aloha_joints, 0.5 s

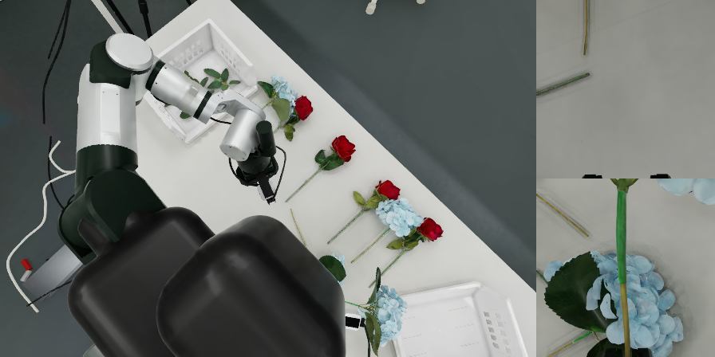R joints 24 -28 28 -143 17 74 1, 146 -224 153, 40 -12 -91, -77 -58 -27, 3. L joints -67 72 -74 -119 79 54 137, 248 152 197, -11 -30 -95, -93 36 -1, 23. Camera 153 20 1056, 13 13 -98, 72 -69 0
[-1.163, 1.258, -1.300, -2.085, 1.370, 0.951, 2.393, 0.27, 0.422, -0.497, 0.494, -2.490, 0.300, 1.287, 0.018, 0.03]

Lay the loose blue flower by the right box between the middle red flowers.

[-1.163, 1.258, -1.300, -2.085, 1.370, 0.951, 2.393, 0.27, 0.305, -0.462, 0.512, -2.458, 0.266, 1.342, -0.078, 0.00]
